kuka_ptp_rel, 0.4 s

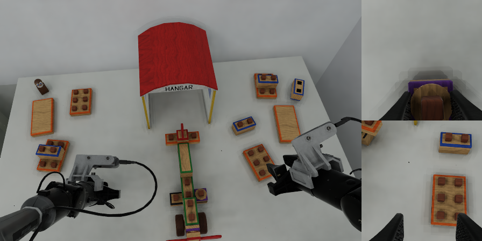R joints 17 52 -36 1 38 -1, 235 -206 187, 61 21 -77, 33 -94 0, 42. L joints -15 93 -30 8 10 -12, 275 231 19, 34 -5 -94, -14 -99 0, 30. Camera 31 36 772, 50 -6 -86, -11 -99 0

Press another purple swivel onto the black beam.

R: GRIP(43.0)
L: PTP_REL {A1 -0.69, A2 -4.28, A3 -2.36, A4 -2.36, A5 6.71, A6 3.96}
L: GRIP(0.0)
